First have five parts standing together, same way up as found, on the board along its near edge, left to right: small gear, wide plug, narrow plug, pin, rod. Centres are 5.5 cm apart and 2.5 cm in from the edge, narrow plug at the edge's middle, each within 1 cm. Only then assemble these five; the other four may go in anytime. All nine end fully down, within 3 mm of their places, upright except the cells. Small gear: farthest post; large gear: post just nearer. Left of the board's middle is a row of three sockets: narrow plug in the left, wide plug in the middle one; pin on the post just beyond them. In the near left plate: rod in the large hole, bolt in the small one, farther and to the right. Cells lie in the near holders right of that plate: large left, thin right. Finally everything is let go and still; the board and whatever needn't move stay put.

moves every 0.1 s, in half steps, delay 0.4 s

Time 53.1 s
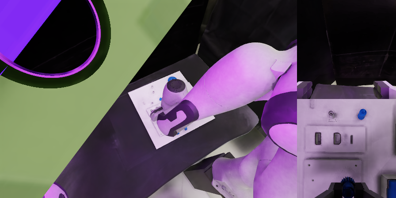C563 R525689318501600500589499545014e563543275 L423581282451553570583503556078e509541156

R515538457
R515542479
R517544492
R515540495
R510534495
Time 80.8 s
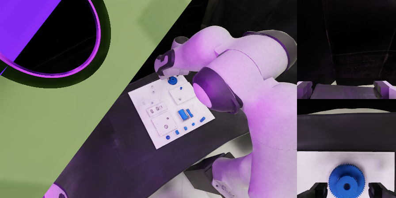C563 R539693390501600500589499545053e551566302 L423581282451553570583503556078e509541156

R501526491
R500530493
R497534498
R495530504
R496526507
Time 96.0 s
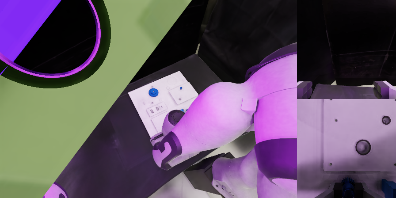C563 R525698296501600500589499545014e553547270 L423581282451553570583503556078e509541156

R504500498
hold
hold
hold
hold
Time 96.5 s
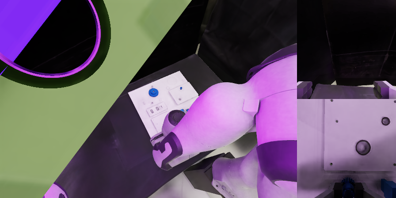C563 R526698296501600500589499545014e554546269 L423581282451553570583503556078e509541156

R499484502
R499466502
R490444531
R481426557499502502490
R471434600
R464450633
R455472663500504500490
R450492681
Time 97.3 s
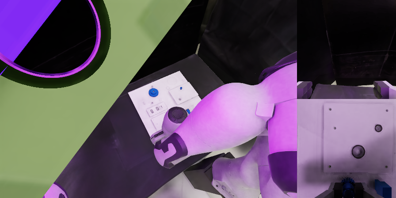C563 R525692301502600501589498545014e557544266 L423581282451553570583503556078e509541156

R450508693501500494490
R453522699501498491490
R452530701502496489490
R450534700501496491490
R450538686501496491490
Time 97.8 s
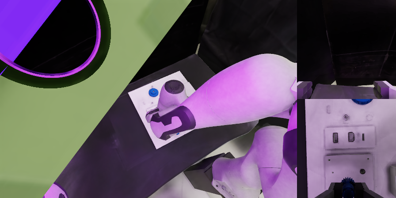C563 R518682326497600499591504540014e561543270 L423581282451553570583503556078e509541156

R449540671500496493490
R454542641499496494490
R459542618
R467542590499498497490
R473540573
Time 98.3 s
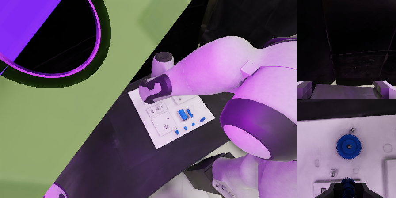C563 R511681358499600500592501539014e551552280 L423581282451553570583503556078e509541156

R480540551e480548547
R484542537e486540541
R489536526
R492528524
R493522522
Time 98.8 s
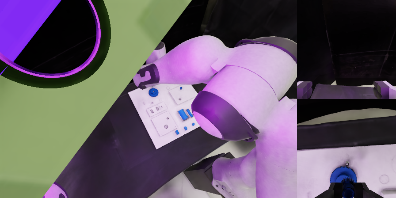C563 R507684373501600501592499539014e545560288 L423581282451553570583503556078e509541156

R494520520
R496520518
R496520518
R497518517
R499514513
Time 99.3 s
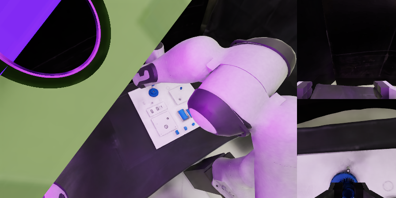C563 R506686374500600500592500539014e544563290 L423581282451553570583503556078e509541156

R499508509
hold
hold
R499494497
R500494496
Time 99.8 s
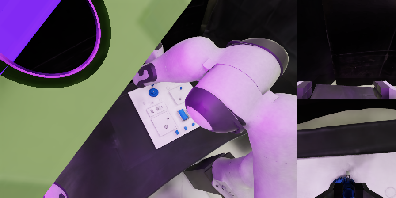C563 R505689376500600500592500539014e543565292 L423581282451553570583503556078e509541156

R502496497
R502496497
R502496497
R502496497
R502496497
R502496497
R503504495
R501514494
R501522494
R503528495
R504530498
R504530500
R503526502
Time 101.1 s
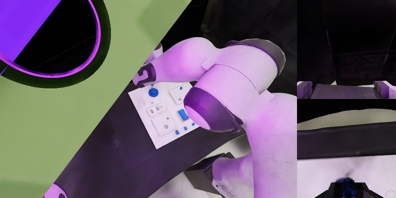C563 R505689376501600500592499540014e543566293 L423581282451553570583503556078e509541156

R501524503
R500522504
R499522506
R499520506
R497520508
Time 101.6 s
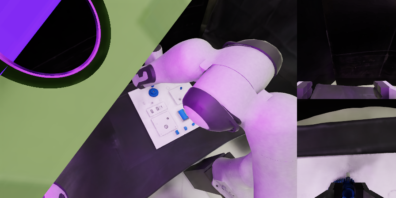C563 R506692375502600498592499540014e542566293 L423581282451553570583503556078e509541156

R497518508
R497516508
R497516508
R497516508
R499516506
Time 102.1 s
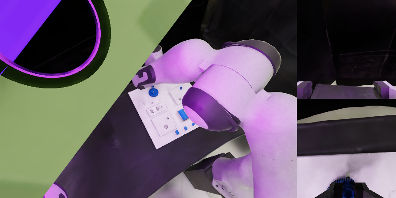C563 R506692375502600498592499540014e542567294 L423581282451553570583503556078e509541156

R497512505
R496506502
R497504501
hold
hold
hold
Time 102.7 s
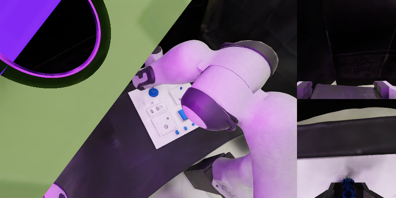C563 R506694376501600500592499540014e542568294 L423581282451553570583503556078e509541156

hold
hold
hold
hold
R500498500
hold
R500500500
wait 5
R500504500
R500508500
R500512500
R500514500
R500516500
R500516500
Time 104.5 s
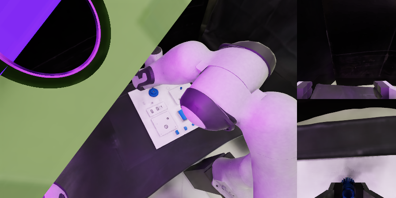C563 R505695376501600500592500540014e541568294 L423581282451553570583503556078e509541156

R500514500
R500510500
R500508500
R500506500
R500504500
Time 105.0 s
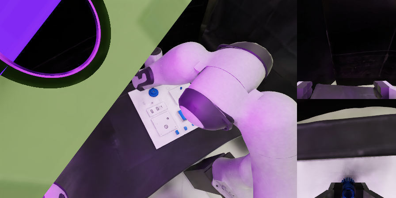C563 R505697376501600499592500540014e541569295 L423581282451553570583503556078e509541156

hold
hold
hold
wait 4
R500500500
hold
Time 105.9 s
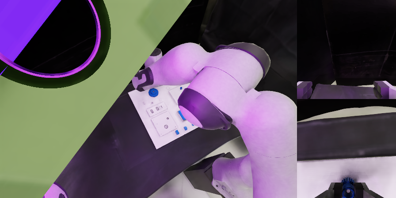C563 R505698376501600499592500540014e541570295 L423581282451553570583503556078e509541156

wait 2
R500482500500500500514
R500462500500500500514
R513424499500498500513
R528388496
R584382486
R637392473498496496500
R681426460496494495506
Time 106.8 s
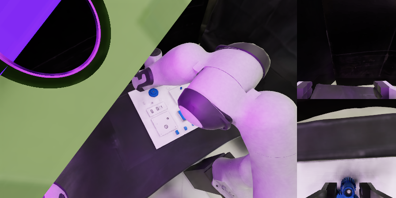C563 R505696376500600500592500540029e542568295 L423581282451553570583503556078e509541156

R702456449494494494506
R693484448495494497505
R676500452497494498500
R630520458498494499500
R589532466498494499500
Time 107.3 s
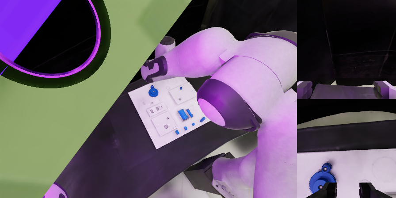C563 R525682378500600501591500541032e551558292 L423581282451553570583503556078e509541156

R545538474498494499500
R514538478499494502500
R502534485e500512519
R501532491
R504524493
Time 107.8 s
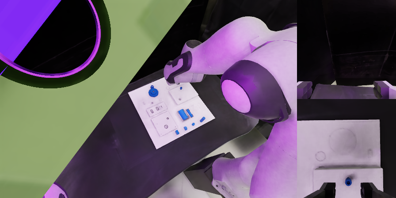C563 R550686373501600500590499543032e560553293 L423581282451553570583503556078e509541156

R508514495
R505508496
R504504498
R502504497
R504504498
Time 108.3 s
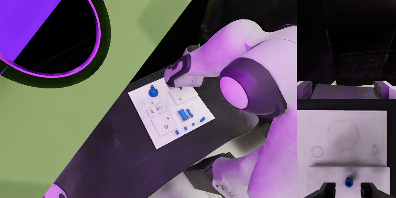C563 R550690372500600500590500544032e560554295 L423581282451553570583503556078e509541156

R504504498
R504504498
hold
hold
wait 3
R500514500
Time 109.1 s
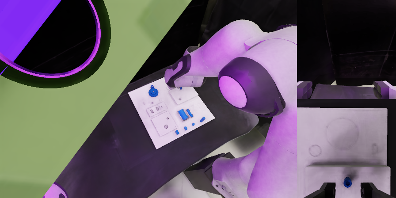C563 R550691371500600500590500545032e560555296 L423581282451553570583503556078e509541156

R500528500
R500534500
R501534503
R500524504
R497512508
R495504511
R494500513
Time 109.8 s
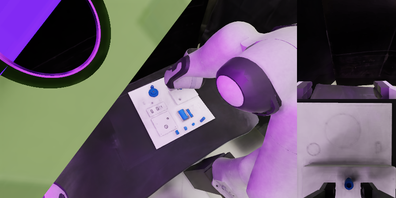C563 R550695370500600500590500544032e559556297 L423581282451553570583503556078e509541156

R494498513
R495500511
R497502508
hold
hold
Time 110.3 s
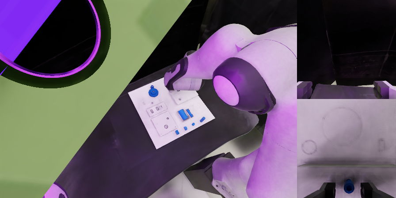C563 R550696370500600500590500545032e559557298 L423581282451553570583503556078e509541156

hold
hold
hold
hold
hold
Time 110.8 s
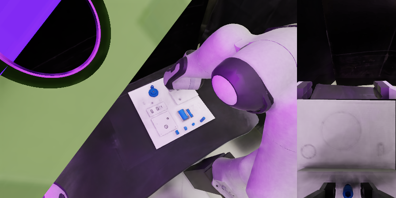C563 R550696372501600500589499545032e558558299 L423581282451553570583503556078e509541156

hold
hold
hold
R499498497498500499474
R501496498498500499474
R501496498500500500487
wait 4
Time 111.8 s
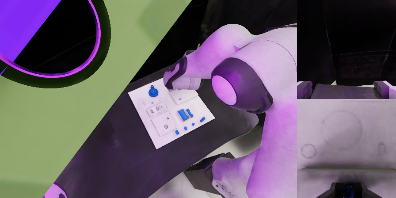C563 R550697371500600500589500545011e559557298 L423581282451553570583503556078e509541156

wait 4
R501480498
R501462498
R499422494
R496386491
R474384444
R454398389
R434438338
R426468310
R428492302
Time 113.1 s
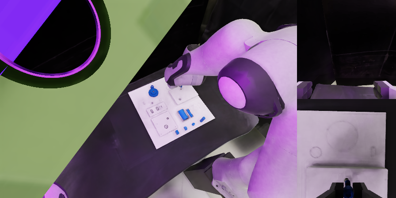C563 R549684373501600500589499546011e562552292 L423581282451553570583503556078e509541156

R436502304
R448516326
R459526347
R474544391
R485558427
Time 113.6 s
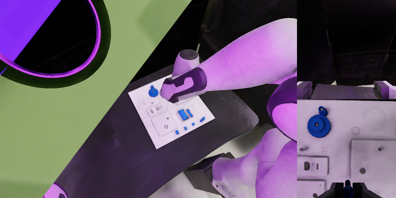C563 R534677343501600498589500546011e569541276 L423581282451553570583503556078e509541156

R493564462504506500490
R500568488504504498490
R503566507505500496490
R502560515505500496490
R496552521
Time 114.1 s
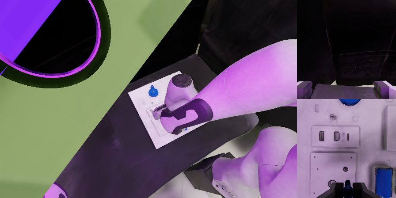C563 R527682321499600498589502545011e569540271 L423581282451553570583503556078e509541156

R492546521
R491538518
R492534516
R494530513
R495528511
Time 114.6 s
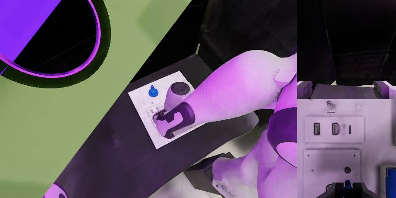C563 R528690321500600498590501544011e561543273 L423581282451553570583503556078e509541156

R496526510
R496524510
R496522510
R496520510
R496520510
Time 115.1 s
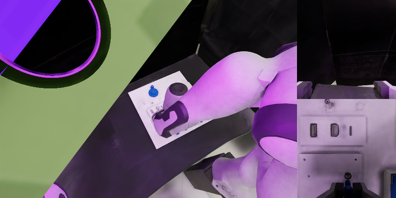C563 R527692322500600498590501544011e558545275 L423581282451553570583503556078e509541156

R497518508
R499516506
R500512504
R498508503
R499504502
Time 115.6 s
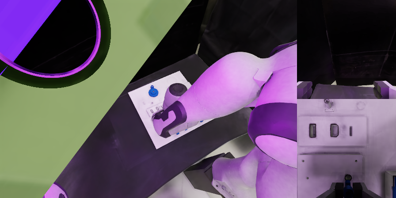C563 R527693322500600499590500544011e557546276 L423581282451553570583503556078e509541156

hold
hold
hold
R500496500
R500496500
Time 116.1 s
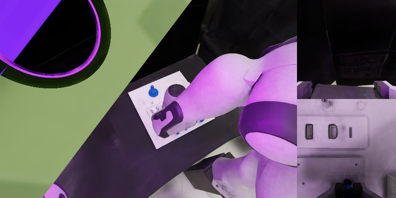C563 R527695323501600500590499544011e555548277 L423581282451553570583503556078e509541156

R500496500
R500496500
R501496498
R501496498
R501502498
R501510498
R501510498
R500508500
R501492498501500498515
R501476498499500497515
R505444492499500497514
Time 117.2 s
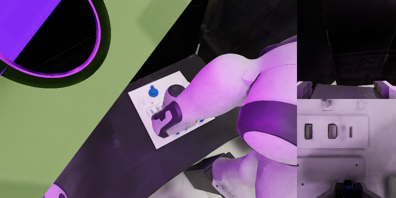C563 R527696323500600500590500544011e555548278 L423581282451553570583503556078e509541156

R507412481
R528412433
R550422385
R566458357493502503515
R571486349493504503515
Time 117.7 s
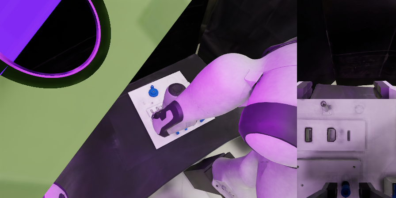C563 R527692325502600502589498545025e559545275 L423581282451553570583503556078e509541156

R555514381495504504508
R540532414495504504500
R523538448
R512542470e431522504
R513542487
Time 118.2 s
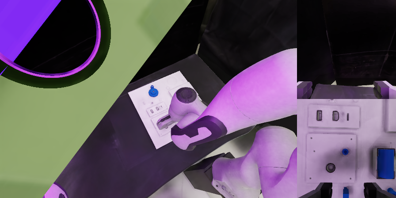C563 R535684309501600501589498546041e572538268 L423581282451553570583503556078e509541156

R513540499501498494500
R507530504501498494500
R502522504
R501516503
R502512501
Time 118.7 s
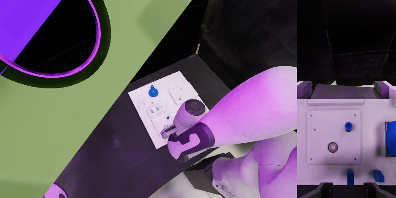C563 R537689302499600500590501544040e569539266 L423581282451553570583503556078e509541156

R502510501
R502510501
R502508501
R502506501
R502504501
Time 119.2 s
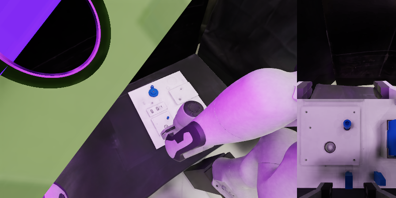C563 R538690302500600500590500544040e565540268 L423581282451553570583503556078e509541156

hold
hold
hold
hold
R500510500
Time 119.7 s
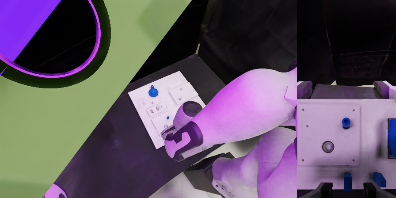C563 R538691302501600500590499545040e564541269 L423581282451553570583503556078e509541156

R501520498
R500530500
R501538503
R500534504
R500530504
R500520504
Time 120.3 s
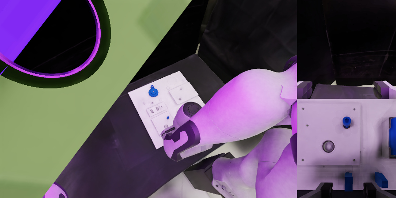C563 R538693302500600501590500545040e563542271 L423581282451553570583503556078e509541156

R498510503
R498504503
R498500503
R500500504
R500500504
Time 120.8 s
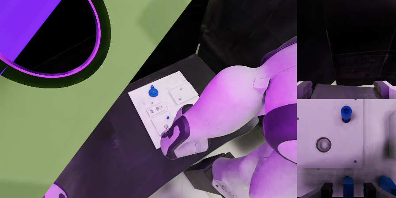C563 R538698302501600500590499545040e559545277 L423581282451553570583503556078e509541156

R500500504
hold
hold
hold
hold
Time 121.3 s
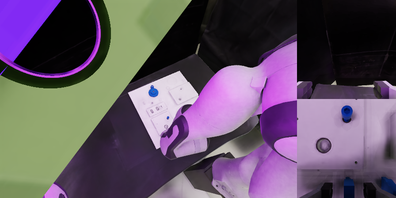C563 R538698302501600500590499545040e559546278 L423581282451553570583503556078e509541156

R502500501500498500467
R502500501500500500467
R502500501500500500483
hold
hold
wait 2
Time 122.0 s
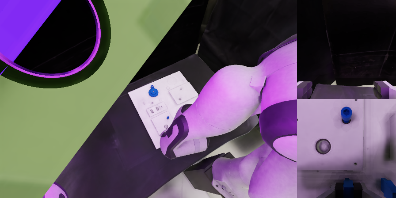C563 R538698302501600500589499545011e559546278 L423581282451553570583503556078e509541156

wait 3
R499484497
R499468497
R487440513
R471412524
R440410554e581450435
R420414579493504503490e561466463
R404434600491506504490
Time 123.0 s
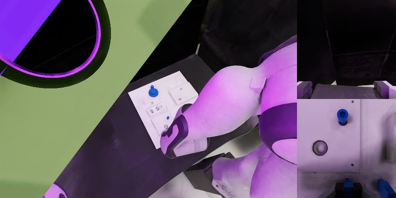C563 R539697305502600502589497545011e559545275 L423581282451553570583503556078e509541156

R398458618492506502490
R407486611494504499490
R419508603497500493490
R439528582495500492490
R451536564495500492490
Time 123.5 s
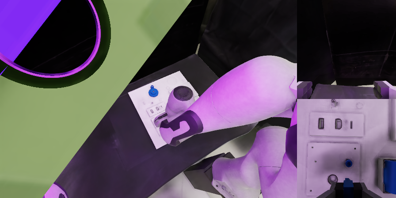C563 R525684321498600502589501545011e563542269 L423581282451553570583503556078e509541156

R466540535494500494490
R478540517493502496490
R485532502494502499490
R489524498494502499490
R490512496
